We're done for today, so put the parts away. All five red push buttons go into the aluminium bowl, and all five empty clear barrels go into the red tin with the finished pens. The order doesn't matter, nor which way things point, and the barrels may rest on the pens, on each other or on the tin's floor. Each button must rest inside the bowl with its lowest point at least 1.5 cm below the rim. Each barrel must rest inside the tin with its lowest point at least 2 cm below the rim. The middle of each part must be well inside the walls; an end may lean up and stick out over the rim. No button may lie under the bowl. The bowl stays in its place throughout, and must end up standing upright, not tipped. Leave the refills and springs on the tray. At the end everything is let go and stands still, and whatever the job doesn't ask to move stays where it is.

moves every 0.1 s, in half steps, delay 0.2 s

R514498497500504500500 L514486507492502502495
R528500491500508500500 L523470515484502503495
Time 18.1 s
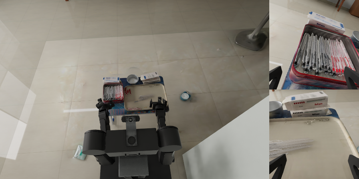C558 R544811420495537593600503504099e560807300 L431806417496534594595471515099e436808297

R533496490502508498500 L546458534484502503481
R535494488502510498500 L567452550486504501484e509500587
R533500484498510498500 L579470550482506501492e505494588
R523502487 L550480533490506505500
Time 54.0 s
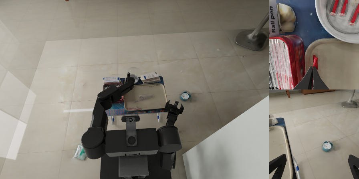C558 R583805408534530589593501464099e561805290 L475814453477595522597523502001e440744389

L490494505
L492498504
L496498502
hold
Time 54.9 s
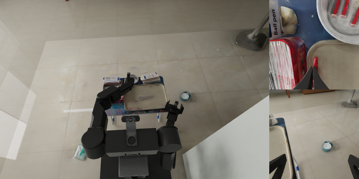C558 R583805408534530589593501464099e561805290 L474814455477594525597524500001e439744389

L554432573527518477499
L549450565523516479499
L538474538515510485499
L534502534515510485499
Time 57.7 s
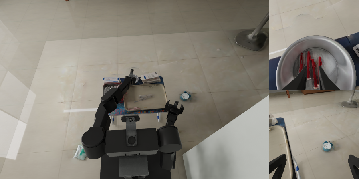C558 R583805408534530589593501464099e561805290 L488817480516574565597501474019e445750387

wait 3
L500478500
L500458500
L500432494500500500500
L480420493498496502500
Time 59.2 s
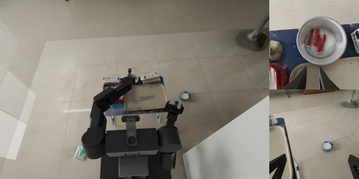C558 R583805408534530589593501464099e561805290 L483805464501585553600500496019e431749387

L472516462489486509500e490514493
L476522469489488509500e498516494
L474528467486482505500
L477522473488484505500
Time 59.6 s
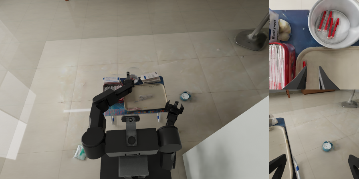C558 R583805408534530589593501464099e561805290 L478809455491589544599506508019e430751386

L487522485494490506500
L494526494496496506500
L496528494496496506500
L492524498498496506500
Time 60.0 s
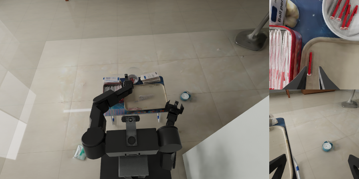C558 R583805408534530589593501464099e561805290 L476813450487592536598507517019e431753385

L490520499
L490520499498496504500
L492520498498496504500
L494518500
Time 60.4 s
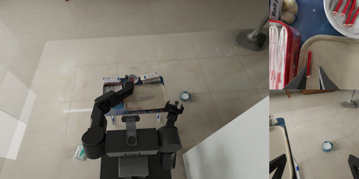C558 R583805408534530589593501464099e561805290 L476816450484593534598509520019e433754385

L496512498
L494508500
L494502502
L494502502
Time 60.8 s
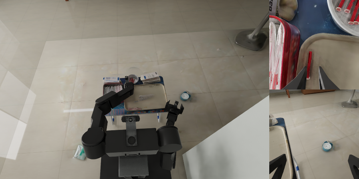C558 R583805408534530589593501464099e561805290 L475819449483593533597510521019e434756385

L494502502
L496502502
L494500502
L496500500
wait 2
L494502498498498500500
L490504493
L490508493
L490512493
L490516493
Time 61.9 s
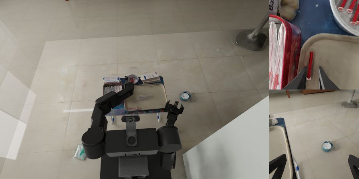C558 R583805408534530589593501464099e561805290 L475819449483593533597511521019e434756385

L490516497
L490514499
L490508499
L492504500
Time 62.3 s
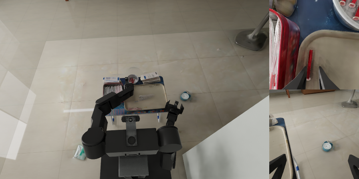C558 R583805408534530589593501464099e561805290 L475822448483593533597511520019e434757384

L492502502
L492502502
L492502502
L494502500
L494502500
L494502500
L496500502
hold
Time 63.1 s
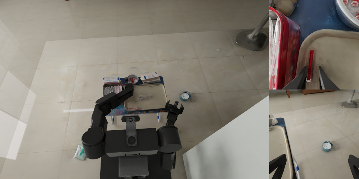C558 R583805408534530589593501464099e561805290 L474822448483593532597511521019e434758384

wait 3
L500500500
L498500500
L496506500
L498510500
L496516498
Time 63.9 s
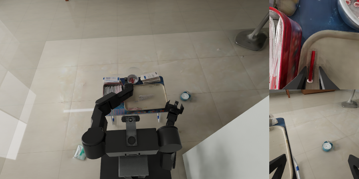C558 R583805408534530589593501464099e561805290 L474822448483593533597511521019e434758384

L498518496
L502514496
L506510496
L506506498500498500493
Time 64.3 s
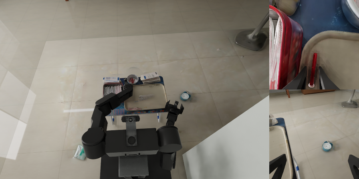C558 R583805408534530589593501464099e561805290 L473825448482593533597511521019e434759383

L504506498500498500493
L506506496498500500491
L508504494
L508504494498500500491
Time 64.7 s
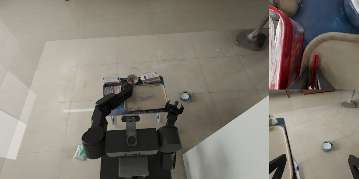C558 R583805408534530589593501464099e561805290 L472825449482593533597511522011e434759383

L508504494500500498495
L510504495
L510504495
L508504494
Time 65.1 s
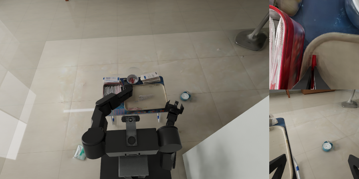C558 R583805408534530589593501464099e561805290 L472825449481593533597511523004e434759383

L508486494
L504468496
L502440502
L493414512
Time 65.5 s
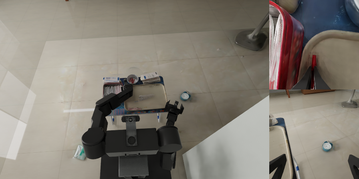C558 R583805408534530589593501464099e561805290 L473825447482593531597510523004e434759383

L483422527508502504497
L484448529510502505497
L487478515506500504497
L485486513
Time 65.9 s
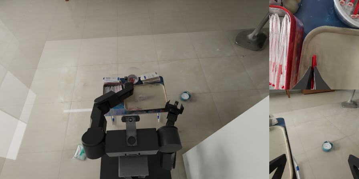C558 R583805408534530589593501464099e561805290 L475816446484594530597510522004e432755385

L487484513
L487484513
L487488511
L489488511
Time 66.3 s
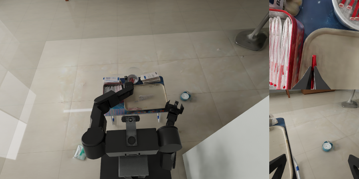C558 R583805408534530589593501464099e561805290 L475816446483594530597510522004e432754385

L493488510
L498492504
L500498502
hold
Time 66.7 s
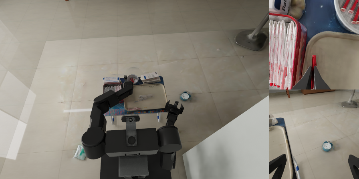C558 R583805408534530589593501464099e561805290 L473815448482593532597511522004e431753385

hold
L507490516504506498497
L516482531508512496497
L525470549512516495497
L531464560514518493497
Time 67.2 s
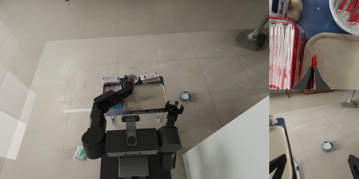C558 R583805408534530589593501464099e561805290 L475814449484593534598510518004e431753386

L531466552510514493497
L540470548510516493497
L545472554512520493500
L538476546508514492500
